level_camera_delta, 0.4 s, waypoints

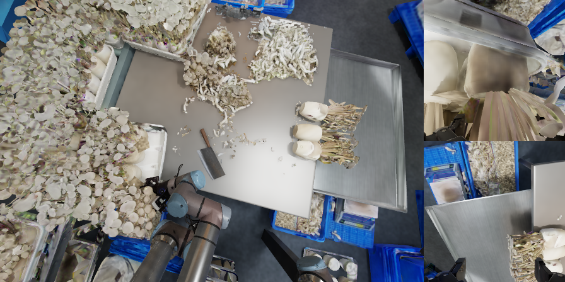R 687 598 -247, 20 87 45, -92 1 38, 87. L -322 850 -111, -86 42 -28, 31 0 -95, 87. Camera 1026, -1 98 18, 100 1 0

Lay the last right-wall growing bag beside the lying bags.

L451511484500500500499
